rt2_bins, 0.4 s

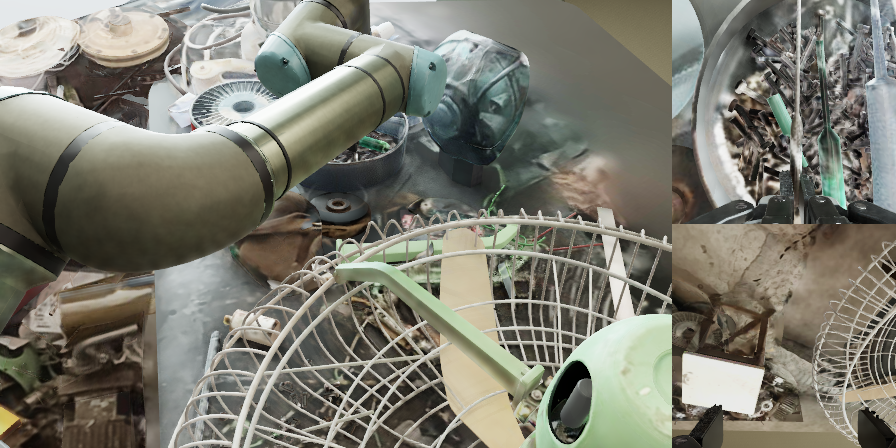R 368 -356 408, 46 1 -89, -3 100 0, 88. L 834 726 67, 22 14 -97, 90 35 26, 7. Camera 147 -3 745, 51 57 -65, 74 -67 0

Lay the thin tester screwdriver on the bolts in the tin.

0 128 128 128 128 128 128 0 128 128 128 129 128 128 199
